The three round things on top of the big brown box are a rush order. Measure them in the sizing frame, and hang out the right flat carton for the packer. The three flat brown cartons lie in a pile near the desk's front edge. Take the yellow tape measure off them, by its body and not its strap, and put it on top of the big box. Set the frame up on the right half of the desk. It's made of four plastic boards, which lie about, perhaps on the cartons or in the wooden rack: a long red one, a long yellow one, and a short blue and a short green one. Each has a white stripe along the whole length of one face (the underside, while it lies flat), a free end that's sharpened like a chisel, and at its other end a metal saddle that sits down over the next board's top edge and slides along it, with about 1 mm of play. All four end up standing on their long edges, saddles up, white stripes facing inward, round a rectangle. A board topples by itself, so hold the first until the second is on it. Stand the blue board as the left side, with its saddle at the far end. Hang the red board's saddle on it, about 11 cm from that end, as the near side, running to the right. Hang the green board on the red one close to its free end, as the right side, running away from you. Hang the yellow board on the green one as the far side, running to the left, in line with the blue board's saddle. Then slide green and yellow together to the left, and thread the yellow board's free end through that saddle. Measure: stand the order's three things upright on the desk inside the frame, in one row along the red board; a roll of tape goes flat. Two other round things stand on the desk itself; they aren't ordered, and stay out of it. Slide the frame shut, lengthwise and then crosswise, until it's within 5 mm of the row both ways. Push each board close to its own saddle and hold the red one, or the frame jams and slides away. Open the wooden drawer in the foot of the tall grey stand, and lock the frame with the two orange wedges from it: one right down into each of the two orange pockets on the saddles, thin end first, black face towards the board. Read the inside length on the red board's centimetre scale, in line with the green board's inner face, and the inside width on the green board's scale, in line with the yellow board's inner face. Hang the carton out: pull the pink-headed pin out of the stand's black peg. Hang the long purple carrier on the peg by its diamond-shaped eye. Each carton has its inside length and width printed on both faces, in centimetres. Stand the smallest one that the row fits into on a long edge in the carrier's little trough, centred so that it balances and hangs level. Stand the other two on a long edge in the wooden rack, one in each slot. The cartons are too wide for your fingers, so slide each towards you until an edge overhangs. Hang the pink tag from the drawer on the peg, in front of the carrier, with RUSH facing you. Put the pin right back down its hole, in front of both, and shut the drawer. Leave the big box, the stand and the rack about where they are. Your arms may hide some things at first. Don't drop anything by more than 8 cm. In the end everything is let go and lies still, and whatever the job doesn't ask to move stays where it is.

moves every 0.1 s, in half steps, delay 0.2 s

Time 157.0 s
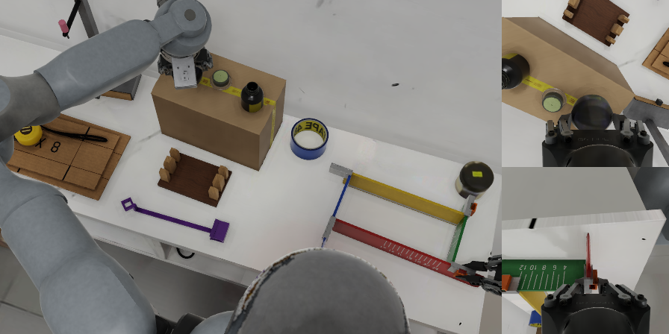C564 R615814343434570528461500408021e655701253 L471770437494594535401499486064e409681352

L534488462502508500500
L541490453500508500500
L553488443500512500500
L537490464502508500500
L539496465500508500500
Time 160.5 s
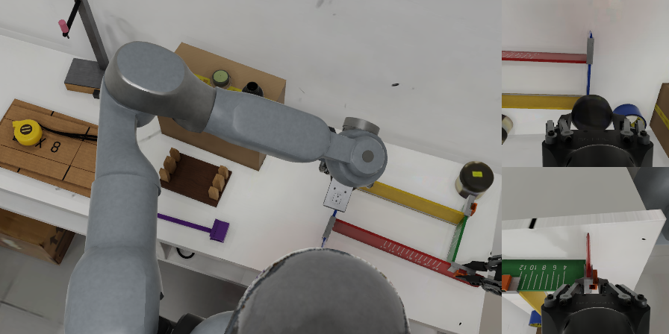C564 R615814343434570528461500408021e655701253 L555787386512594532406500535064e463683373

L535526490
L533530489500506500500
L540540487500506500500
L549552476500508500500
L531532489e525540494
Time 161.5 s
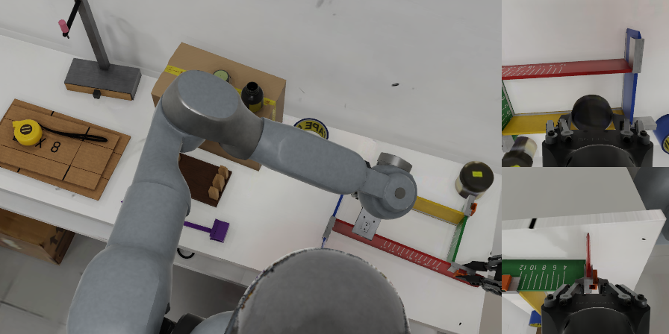C564 R615814343434570528461500408021e655701253 L573806379516594531411500545064e480698371

L498546500e496550488
L498538498
L500526502
L500522500
L498520498
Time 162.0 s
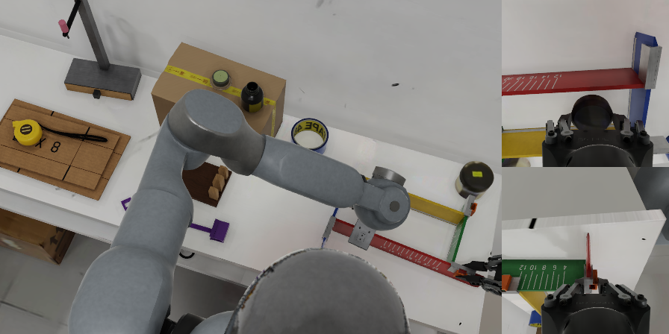C564 R615814343434570528461500408021e655701253 L573818379516594531410500544064e481708369

L500516500e495526493
L502512500e493528493
L498512498
L497512505
L498512502
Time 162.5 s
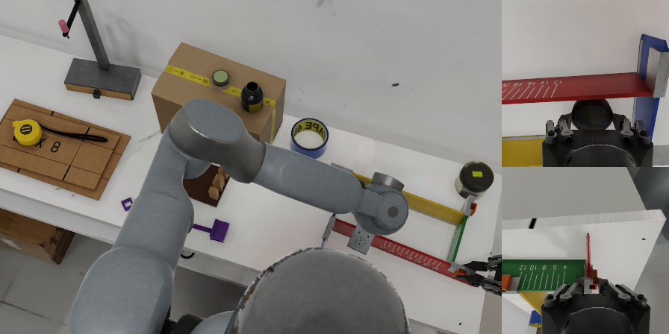C564 R615814343434570528461500408021e655701253 L573822378516594531411500545064e481712367

L498510500
L500506498
Le495512497
Le495512497
hold
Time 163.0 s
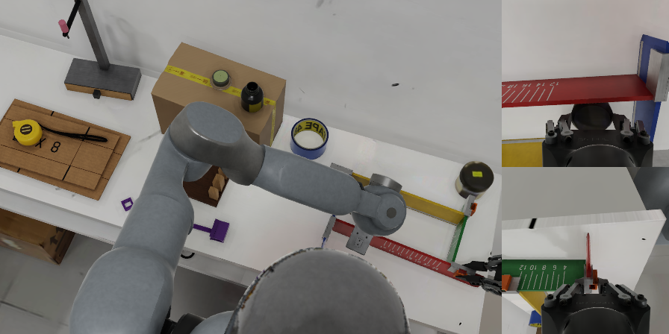C564 R615814343434570528461500408021e655701253 L573825379516594531410500545064e481714367

L499498504
hold
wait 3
L498500502500500500514
L500500500500500500511
L500500500500500500508
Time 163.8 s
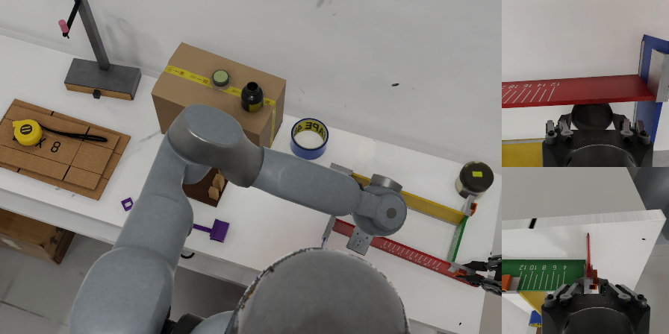C564 R615814343434570528461500408021e655701253 L573825379516594531410500545065e480715366

hold
hold
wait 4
L500476498
L499454496
L502440498
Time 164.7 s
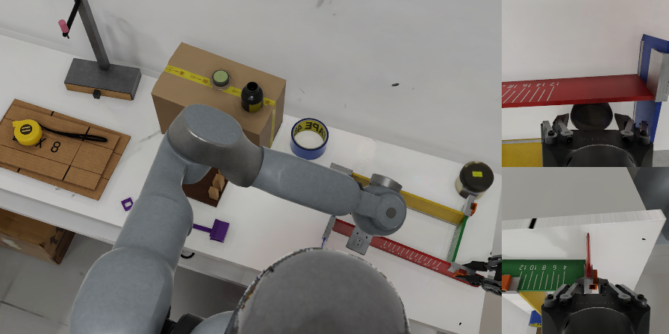C564 R615814343434570528461500408021e655701253 L572824379515594531410500544074e480714367

L501442496
L499442494e485488507
L501442494e485488507
L496430490
L492416489502502500500
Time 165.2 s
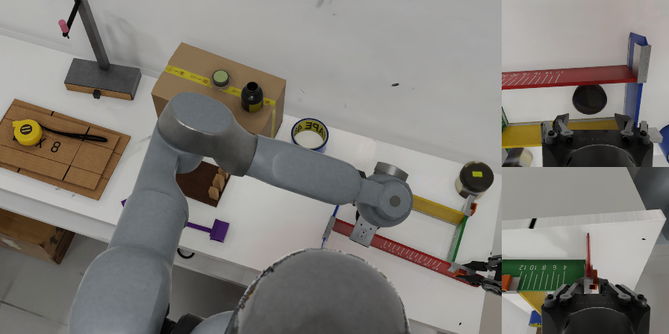C564 R615814343434570528461500408021e655701253 L572810378515594532410500544074e477709369

L469406499515502504500
L444410503525502506500
L435440509521506507500
L436466515515506504500e463436510
L435476523515504504500e463432508
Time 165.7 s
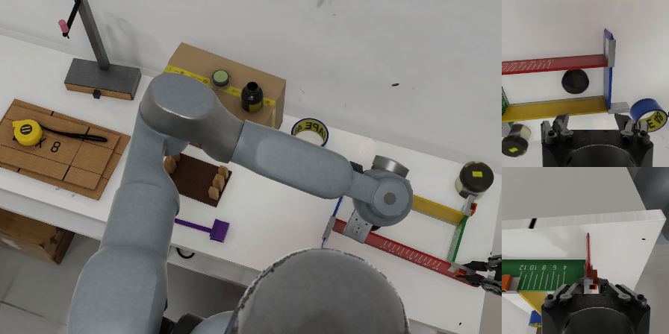C564 R615814343434570528461500408021e655701253 L564790379513590542411492544074e471699371

L460480513511504502500
L457490511508504501500
L445488523510504500500e455460499
L432488529511504502500e447452499
L460488517506504501500
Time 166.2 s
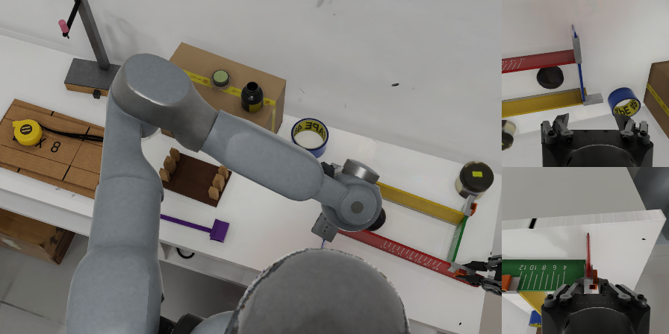C564 R615814343434570528461500408021e655701253 L550785384513585551412486546074e462689373

L458492517504504499500
L450488526508506499500
L431490534508506501500e431468485
L460496513504506501500e462472490
L459492519504506499500
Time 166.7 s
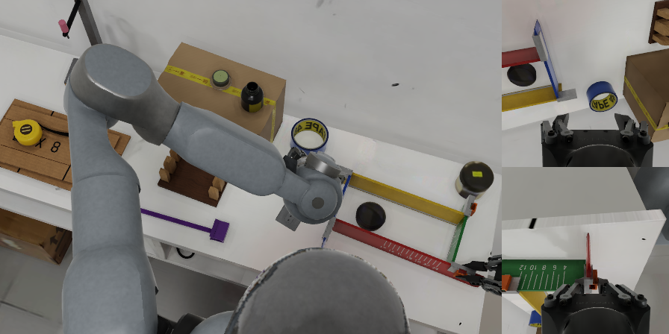C564 R615814343434570528461500408021e655701253 L537782392515581557414482548074e448682371

L452488526506508497500
L431486536506506497500
L460492517504506497500
L461492521502506498500
L454488528503510495500
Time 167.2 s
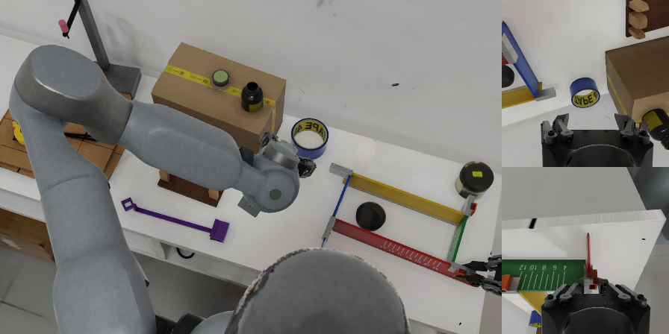C564 R615814343434570528461500408021e655701253 L525779399520578560417481552074e432677366

L434484543503508495500
L461494521e437508462
L464490526501506496500e438512457
L457488533501510492500
L437486547501508492500
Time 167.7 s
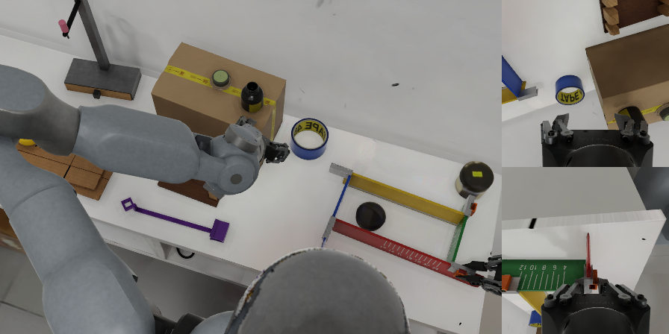C564 R615814343434570528461500408021e655701253 L515777406525576560420482557074e416676357

L460492531
L459494533499504496500
L457490537497510494500
L436488555499508492500
L461492537499506494500e470516462
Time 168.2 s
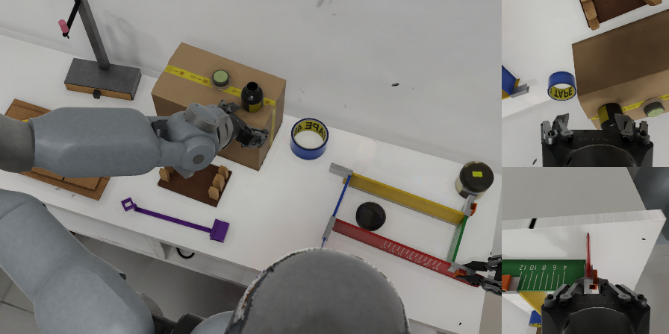C564 R615814343434570528461500408021e655701253 L505774414536574556425488565074e400678344

L456496538497504494500
L458492541497510492500
L440492554499506492500
L458494539
L465496532499502496500
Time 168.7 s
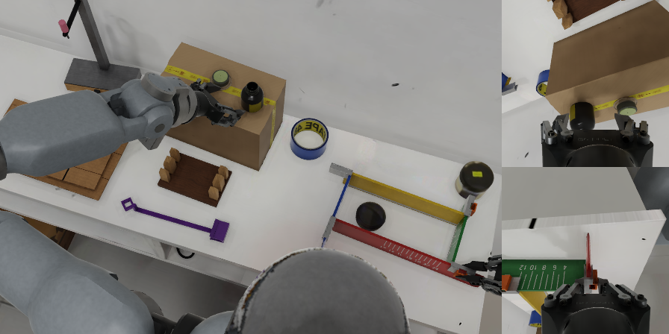C564 R615814343434570528461500408021e655701253 L494771424546573551430494571074e393681334

L474494527497506494500
L468496530
L474496527500502498500
L481496519499504496500
L483498517
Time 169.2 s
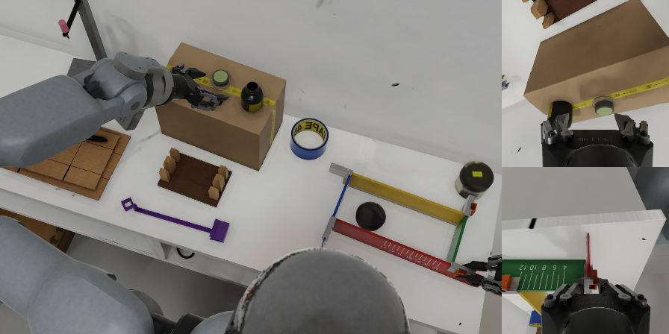C564 R615814343434570528461500408021e655701253 L486770431551571548433498574074e391681331

L486500512
L489500510500502498500
L489498510
L487500510
L491498508500502498500
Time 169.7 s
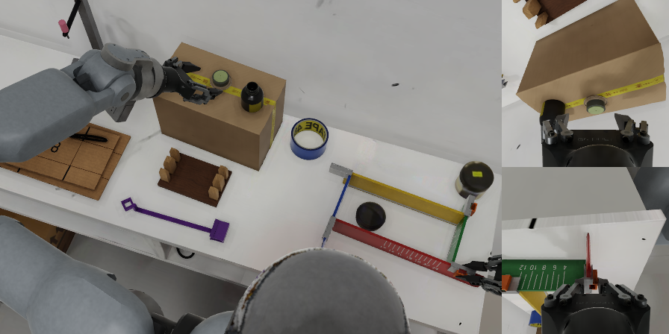C564 R615814343434570528461500408021e655701253 L483770434553571547434499575074e391681331

L497498505
L497500505
hold
hold
hold
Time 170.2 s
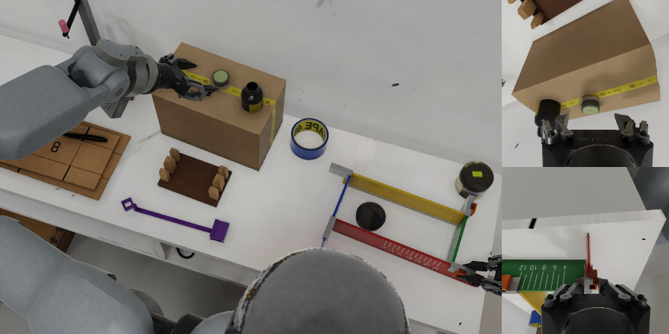C564 R615814343434570528461500408021e655701253 L481770436554570546435500576074e391681332

L513518508
L523532515
L521538515
L508526511
L508520509
L508520511
L510520509
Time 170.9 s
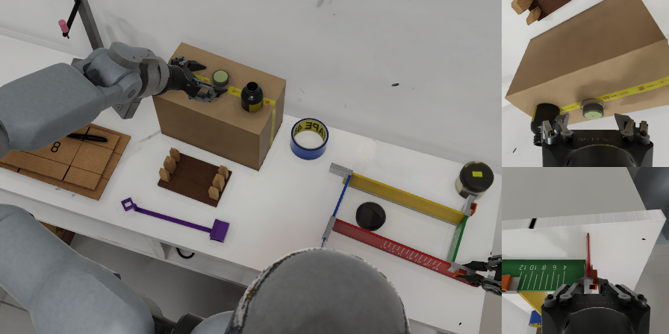C564 R615814343434570528461500408021e655701253 L486775439555570546435500576074e395680338

L506516509
L505512507
L505510505
L503510506
L503510506
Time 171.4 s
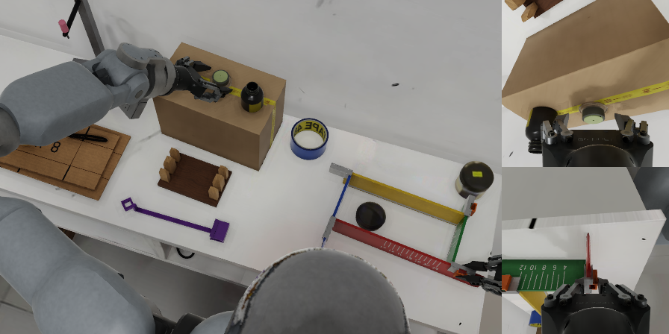C564 R615814343434570528461500408021e655701253 L488779441555570546435500576074e399680342

L505510505
L503508504
L500504502
L498502500498500500494
L500502500498500500494
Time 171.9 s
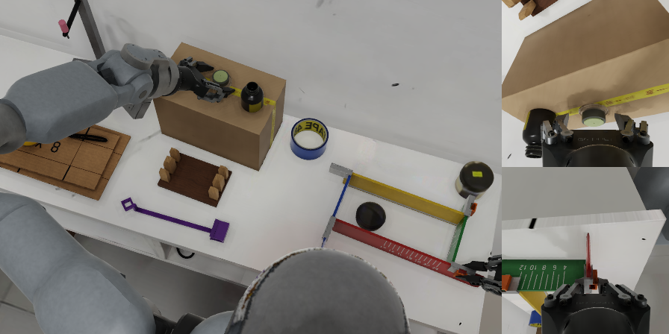C564 R615814343434570528461500408021e655701253 L490780442554570546435500576074e400680344

L500500500498500500488
L500500500500500500488
L500500500500500500488
L500500500500500500488
L500500500500500500488
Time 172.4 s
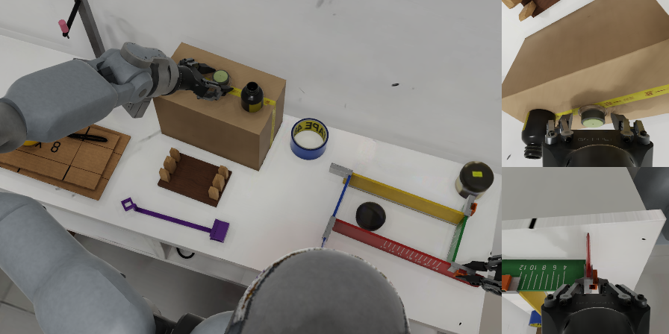C564 R615814343434570528461500408021e655701253 L489781442554571545435501576060e401680344

L500500500500500500488
L500500500500500500488
L500500498500500500488
L500500498500500500488
L500500498500500500494
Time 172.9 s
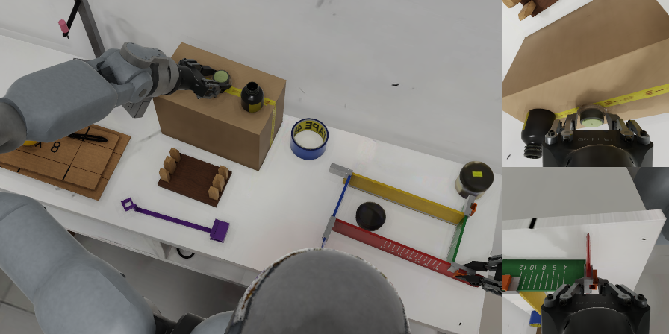C564 R615814343434570528461500408021e655701253 L489781442554570546435501576046e401680344

L500500500500500500494
L500500500500500500494
L500500500500500500504
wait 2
L507454495500504500500
L513408490500506500500
L538382482504514497500
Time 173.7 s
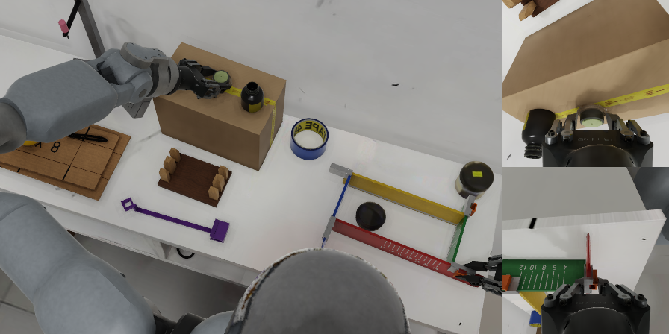C564 R615814343434570528461500408021e655701253 L489780441554571545436501577046e400680344

L557390466504524497500
L564432457502524498500
L560462460502518500500e500506502
L559484454500518500500e505508507
L544484471500512498500
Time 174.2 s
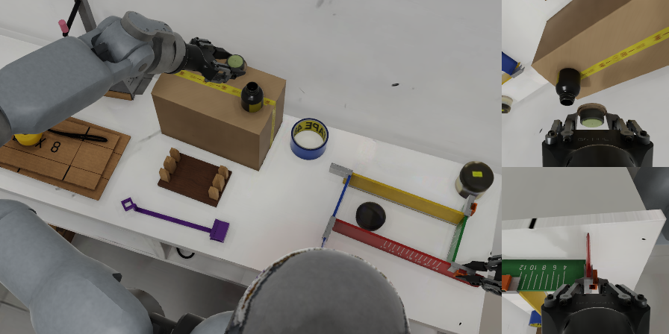C564 R615814343434570528461500408021e655701253 L498758436560570538446500584046e397676339

L542500471500510500500
L553508463500514500500
L566512455500518500500
L542510471500510500500
L542514469500510500500
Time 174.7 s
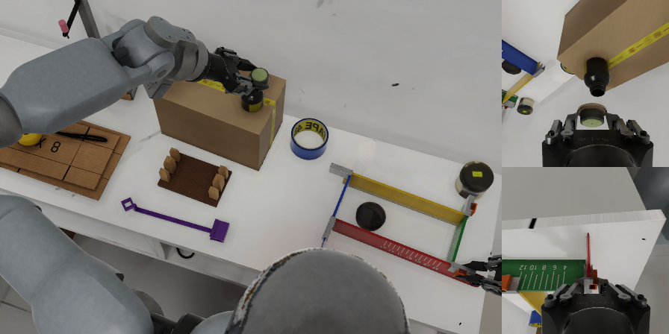C564 R615814343434570528461500408021e655701253 L512758426565570530458500591046e399677342

L551520463500512500500
L562524455500514500500
L540518471500510500500e513514516
L540518471500510500500e515516516
L549520468500510500500
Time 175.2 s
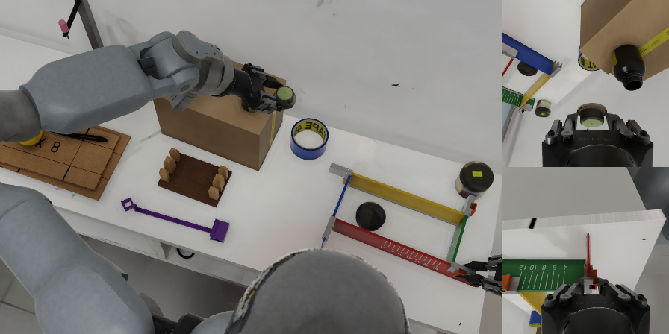C564 R615814343434570528461500408021e655701253 L524762417567570523468499595046e404677348

L562524459500514500500
L542516471500510500500
L540516473500510500500
L550520470500512500500
L562524459500514500500
